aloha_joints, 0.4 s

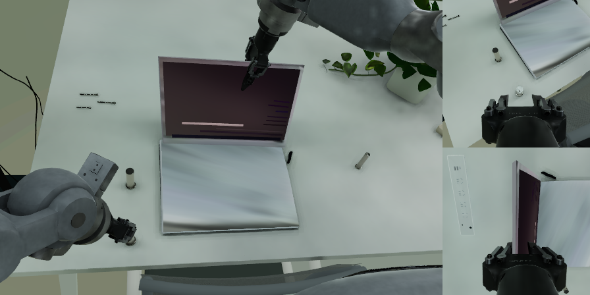R joints 26 90 -89 32 -138 24 71, 679 -33 196, 3 16 -99, -100 3 -3, 28. L joints -27 0 95 -132 -92 41 -23, 335 252 133, 35 -21 -91, -50 -87 0, 51. Camera -3 197 847, 58 -18 -79, -10 -98 15
[-0.469, 0.001, 1.664, -2.305, -1.603, 0.723, -0.409, 0.50, 0.461, 1.563, -1.547, 0.553, -2.413, 0.412, 1.232, 0.27]

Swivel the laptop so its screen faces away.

[-0.469, 0.001, 1.664, -2.305, -1.603, 0.723, -0.409, 0.50, 0.469, 1.559, -1.545, 0.573, -2.411, 0.425, 1.226, 0.00]
